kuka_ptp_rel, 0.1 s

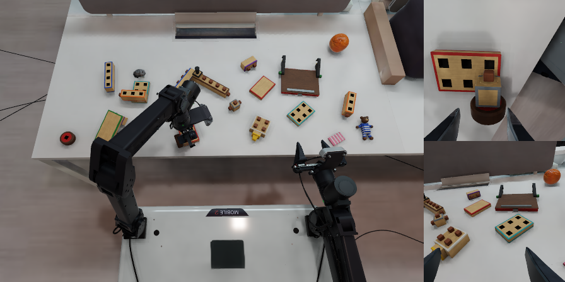R joints 3 2 1 -7 -5 7, 242 -276 131, 98 14 -15, 12 -98 -14, 88. L joints -28 104 84 -66 0 41, 313 145 82, 2 -2 -100, -93 -38 -1, 49. Camera -42 57 907, 36 -1 -93, -1 -100 1

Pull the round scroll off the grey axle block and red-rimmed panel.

L: PTP_REL {A1 -0.09, A2 0.47, A3 -0.06, A4 0.25, A5 0.06, A6 0.32}
L: GRIP(49.7)
